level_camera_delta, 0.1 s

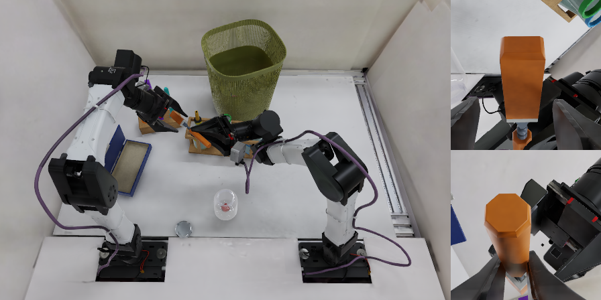R -89 680 446, -93 -16 -33, 6 -95 30, 15. L -144 687 493, 54 82 20, 56 -52 65, 46. Camera 940, -1 87 50, 100 1 0

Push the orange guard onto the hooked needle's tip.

R497509484504501498485 L501509487494511488499
